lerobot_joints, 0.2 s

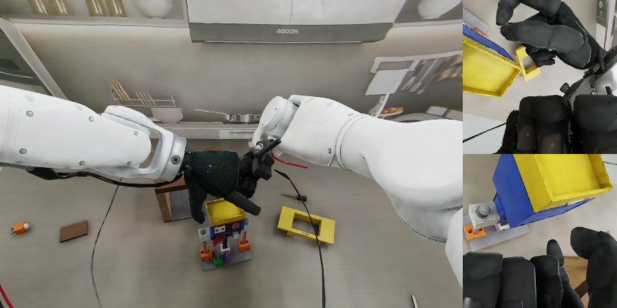R joints -2 -85 -41 -37 74 10 58, 482 26 182, -64 76 -16, -20 3 98, 18, tips -17 -135 176, -16 -165 176, -15 -132 119, 0 -126 108, 13 -127 98. L joints 152 60 -128 -101 47 -9 26, 429 10 244, 2 -4 -100, 25 -97 4, 87, tips -50 100 190, -48 208 190, -9 142 118, 2 139 106, 16 129 87. Camera 96 -6 694, 72 1 -69, 3 -100 1
{"right_j1.pos": -2.3, "right_j2.pos": -84.7, "right_j3.pos": -40.6, "right_j4.pos": -36.6, "right_j5.pos": 74.2, "right_j6.pos": 10.4, "right_j7.pos": 58.3, "right_grip.pos": 18, "right_thumb_x.pos": -17.0, "right_thumb_y.pos": -135.3, "right_thumb_z.pos": 175.7, "right_index_x.pos": -16.2, "right_index_y.pos": -165.2, "right_index_z.pos": 175.5, "right_middle_x.pos": -14.8, "right_middle_y.pos": -132.0, "right_middle_z.pos": 118.9, "right_ring_x.pos": -0.2, "right_ring_y.pos": -126.5, "right_ring_z.pos": 107.5, "right_little_x.pos": 12.5, "right_little_y.pos": -127.5, "right_little_z.pos": 98.0, "left_j1.pos": 152.5, "left_j2.pos": 59.5, "left_j3.pos": -127.9, "left_j4.pos": -101.0, "left_j5.pos": 46.8, "left_j6.pos": -8.7, "left_j7.pos": 26.2, "left_grip.pos": 86, "left_thumb_x.pos": -49.8, "left_thumb_y.pos": 100.4, "left_thumb_z.pos": 190.0, "left_index_x.pos": -48.2, "left_index_y.pos": 208.2, "left_index_z.pos": 189.8, "left_middle_x.pos": -9.2, "left_middle_y.pos": 141.9, "left_middle_z.pos": 117.9, "left_ring_x.pos": 1.9, "left_ring_y.pos": 139.1, "left_ring_z.pos": 106.0, "left_little_x.pos": 16.2, "left_little_y.pos": 129.1, "left_little_z.pos": 86.9}

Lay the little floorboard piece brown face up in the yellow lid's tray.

{"right_j1.pos": -2.3, "right_j2.pos": -84.7, "right_j3.pos": -40.6, "right_j4.pos": -36.6, "right_j5.pos": 74.2, "right_j6.pos": 10.4, "right_j7.pos": 58.3, "right_grip.pos": 20, "right_thumb_x.pos": -17.0, "right_thumb_y.pos": -135.3, "right_thumb_z.pos": 175.7, "right_index_x.pos": -16.2, "right_index_y.pos": -165.1, "right_index_z.pos": 175.4, "right_middle_x.pos": -14.8, "right_middle_y.pos": -132.0, "right_middle_z.pos": 119.0, "right_ring_x.pos": -0.2, "right_ring_y.pos": -126.5, "right_ring_z.pos": 107.5, "right_little_x.pos": 12.6, "right_little_y.pos": -127.5, "right_little_z.pos": 98.1, "left_j1.pos": 152.1, "left_j2.pos": 59.2, "left_j3.pos": -127.9, "left_j4.pos": -101.3, "left_j5.pos": 46.8, "left_j6.pos": -8.7, "left_j7.pos": 26.0, "left_grip.pos": 87, "left_thumb_x.pos": -49.1, "left_thumb_y.pos": 100.9, "left_thumb_z.pos": 190.2, "left_index_x.pos": -47.3, "left_index_y.pos": 207.7, "left_index_z.pos": 190.0, "left_middle_x.pos": -9.2, "left_middle_y.pos": 141.9, "left_middle_z.pos": 117.9, "left_ring_x.pos": 1.9, "left_ring_y.pos": 139.1, "left_ring_z.pos": 106.0, "left_little_x.pos": 16.2, "left_little_y.pos": 129.2, "left_little_z.pos": 86.9}
